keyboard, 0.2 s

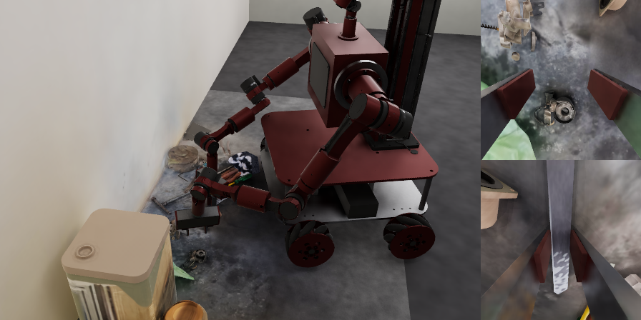R -126 1338 1617, -4 100 -5, -72 1 70, 21. L -169 1260 1360, -11 93 36, 98 3 22, 62. Camera 1355, 0 56 83, 100 0 0

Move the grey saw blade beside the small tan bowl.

R> a1 x21 L> x1
